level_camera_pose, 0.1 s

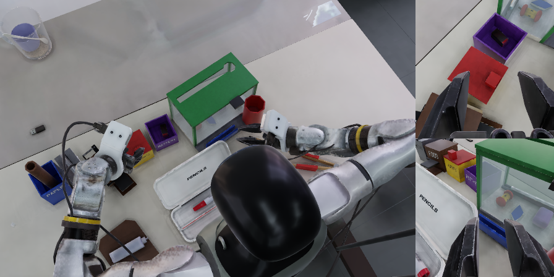R 81 862 368, -90 38 24, 24 -4 97, 21. L -170 853 336, 31 69 66, 91 -1 -42, 43. Camera 968, 0 92 38, 100 0 0
R520716342410538524524496597021 L458713334531569566591499458043

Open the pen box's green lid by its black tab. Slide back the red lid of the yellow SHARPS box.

R521712345410531530531498595021 L458718337531574559589500454044
